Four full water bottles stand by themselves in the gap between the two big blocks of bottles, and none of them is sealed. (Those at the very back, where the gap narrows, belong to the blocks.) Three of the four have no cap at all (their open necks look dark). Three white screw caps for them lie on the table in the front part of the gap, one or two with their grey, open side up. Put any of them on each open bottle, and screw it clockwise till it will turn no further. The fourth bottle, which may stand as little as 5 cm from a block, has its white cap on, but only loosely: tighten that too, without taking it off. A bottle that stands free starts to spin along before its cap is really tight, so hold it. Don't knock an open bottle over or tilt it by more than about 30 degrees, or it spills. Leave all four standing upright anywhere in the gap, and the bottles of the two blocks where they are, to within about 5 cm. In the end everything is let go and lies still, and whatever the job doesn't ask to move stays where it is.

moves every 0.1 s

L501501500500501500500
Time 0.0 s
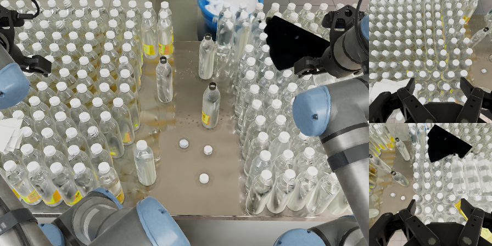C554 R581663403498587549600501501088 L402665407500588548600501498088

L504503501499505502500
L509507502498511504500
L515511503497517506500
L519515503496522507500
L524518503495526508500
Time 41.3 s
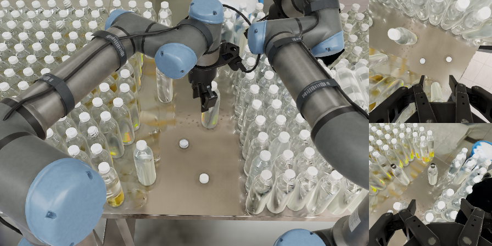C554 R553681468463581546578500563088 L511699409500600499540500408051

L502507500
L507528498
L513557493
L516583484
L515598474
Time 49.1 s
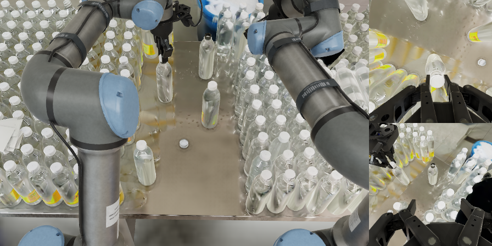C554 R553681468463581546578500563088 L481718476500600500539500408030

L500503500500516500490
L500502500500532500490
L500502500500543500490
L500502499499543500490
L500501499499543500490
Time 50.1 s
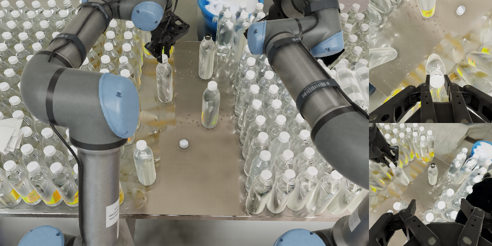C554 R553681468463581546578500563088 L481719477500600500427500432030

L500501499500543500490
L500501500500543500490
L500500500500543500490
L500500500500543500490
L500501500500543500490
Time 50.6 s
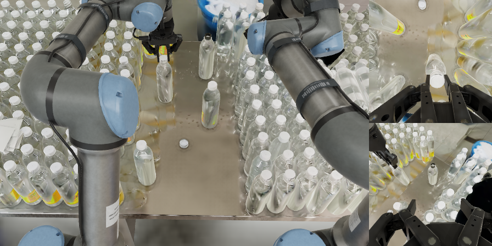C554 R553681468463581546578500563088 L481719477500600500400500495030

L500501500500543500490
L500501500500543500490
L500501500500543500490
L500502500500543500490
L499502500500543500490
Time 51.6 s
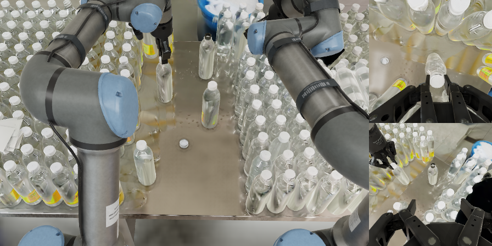C554 R553681468463581546578500563088 L481720477500600501478499597030

L500502499499543501490
L500502499499543500490
L500502499499543500490
L500502499500528500490
L500502498499511500490
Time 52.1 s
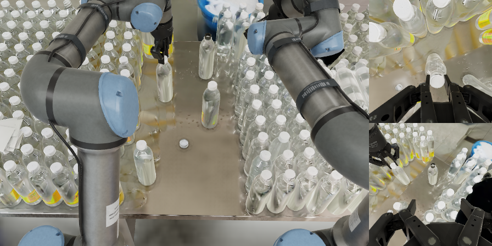C554 R553681468463581546578500563088 L481720477500600501536499593030

L500501499
hold
L500500500
hold
hold
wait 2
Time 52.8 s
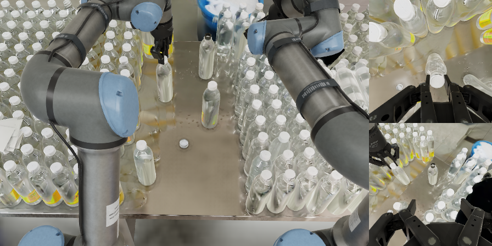C554 R553681468463581546578500563088 L481720477500600500536500593030

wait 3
R497502502
R489508507502500500500
R476518513503500501500
R464528518505500501500
R452536519505500502500
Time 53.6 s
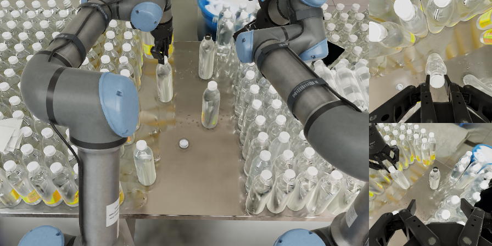C554 R543688473462578549578498563088 L481720477500600499535500594030

R443540518507500503500
R436544514507499504500
R433546509507499505500
R431546502507500505500
R432543495507500506500
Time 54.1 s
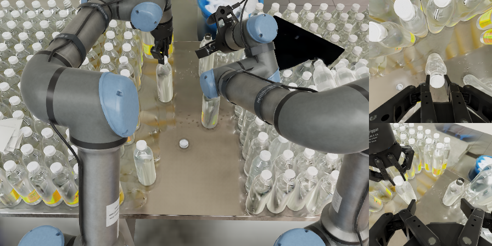C554 R517707478457571557578496563088 L481720477500600499535500594030

R436539489507500507500
R443536485506499508500
R451530482505500507500
R461524482504500506500
R471517485503500505500
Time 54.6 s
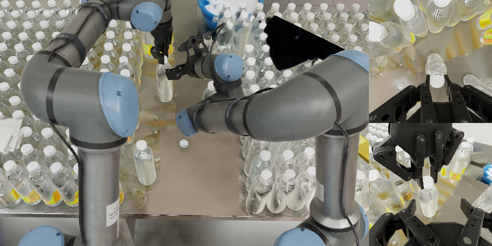C554 R490722471450559563578499563088 L481720477500600499535500594030

R483511490501500503500
R493505495
R499501499
hold
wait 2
R492509509
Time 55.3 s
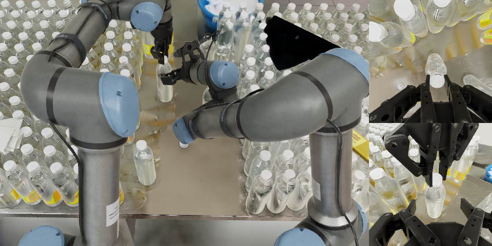C554 R487725469449558563578500563088 L481720477500600499535500594030

R477529525
R471539531
R481527519
R494508505
hold
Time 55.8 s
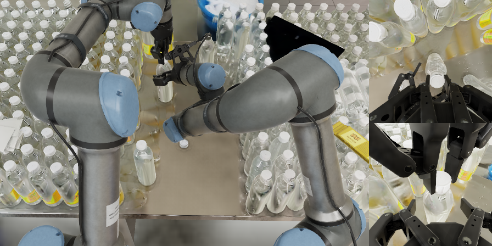C554 R480735478449558563578500563088 L481720477500600499535500594030

hold
hold
R500499500501500500460
R500499500501500500460
R500500500500500500460
R500501500500499500460
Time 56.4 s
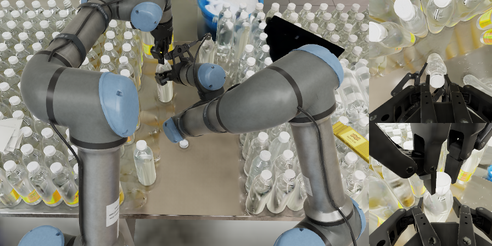C554 R480735478449558564578500563059 L481720477500600499535500594030

R500501499500499500460
R500501499500500500460
R500501500500500500460
hold
hold
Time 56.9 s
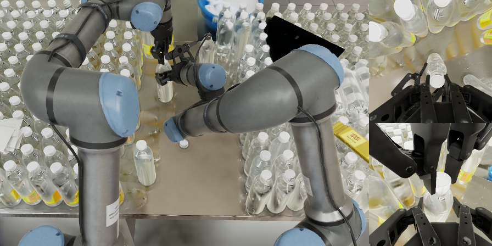C554 R480735478448557564578500563058 L481720477500600499535500594030

hold
hold
L500500501501510500490
L500500501501520500490
L500500500501527500490
R500500500 L500500500500500500490
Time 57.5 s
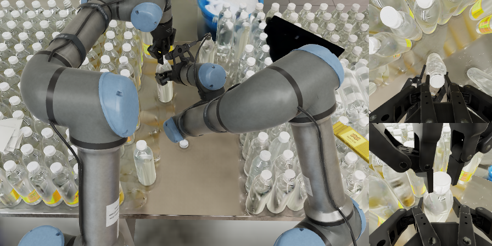C554 R480735478448557564578500563058 L481720477501600500552500585030

L500500500500500500490
R500500501 L500499500
L500499500500508500490
hold
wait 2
L500499500500511500490
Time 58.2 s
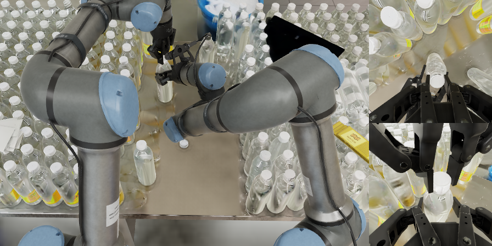C554 R480735478448558563577500563058 L481720477501600500553500585030

L500499500500522500490
L500499500500519500490
L501499500501508500490
hold
hold
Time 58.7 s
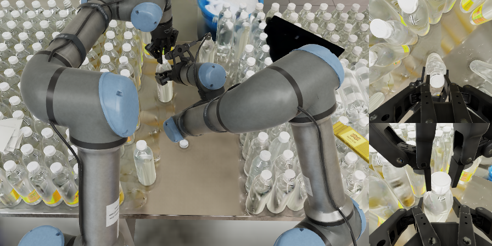C554 R480735478448558563577500563058 L481720477500600500568500574029

hold
hold
R500500500500500500530 L500499499500500500521
R500500500500500500530 L500499499500500500521
R500500500500500500530 L500499499500500500521
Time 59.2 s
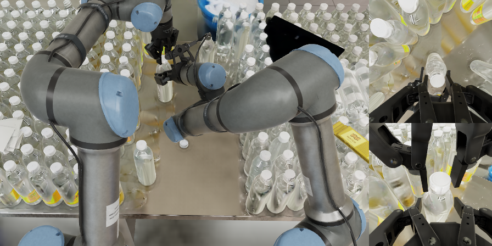C554 R480734478448557564577500563073 L481720476500600500568500574043

R501499499500500500521 L500498500500500500513
R513486485500500500508 L500485500
R525473471 L500472499
R537463464 L503464493500496500500
R539464467501498501500 L505464486500492500500
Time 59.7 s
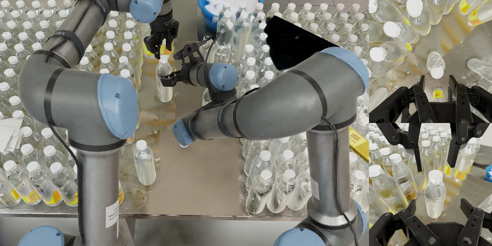C554 R489725468448557563577500563088 L482710475500600500566500575050

R543464473501496501463 L508465475500487500500
R545465476501495501463 L510464469500485500500
R548465479501495501464 L512465461500482500500
R548466480502495502481 L514466458500481500500
R549466482502495502500 L514468454500480500500
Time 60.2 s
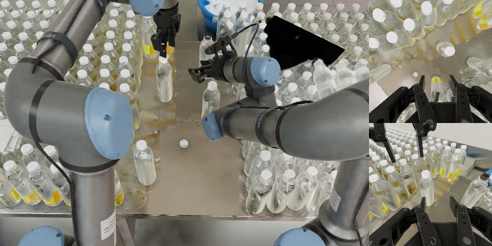C554 R508711459443555561573500568050 L486696461500600500546500589050

R549467483502495502500 L515468453500480500500
R550467484501495501500 L515468452500480500500
R550467484501494501500 L516467451500480500500
R532478490501496501500 L510479469500465500500
R513489495 L504491487500450500500
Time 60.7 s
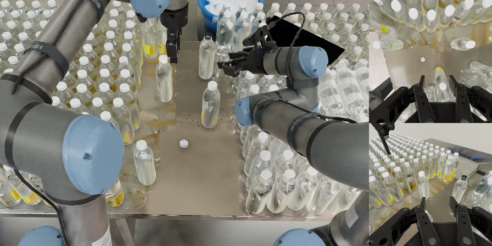C554 R530697452437552557567500574050 L493681440500600500503500600050

L500501501500440500500
L500501500500440500500
L500501500500441500500
L500501500500440500500
L500500500500441500500
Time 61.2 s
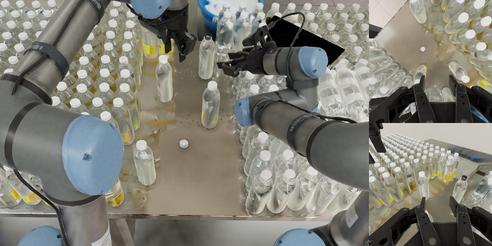C554 R529697452437552557567500574050 L493682440500600500425500567050

L500500500499440500500
L500500500499441500500
L500501501500440500500
L499502501500440500500
L500501501500440500500
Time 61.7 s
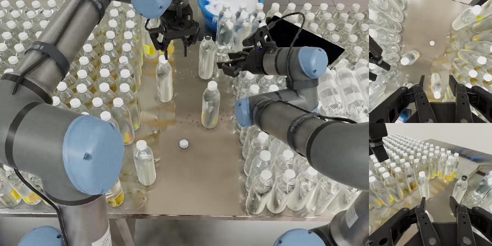C554 R529697452437552557567500574050 L493682440500600500406500467050

L500500501500440500500
L500500501500440500500
L500501501500440500500
L500501501500441500500
L500501501500441500500
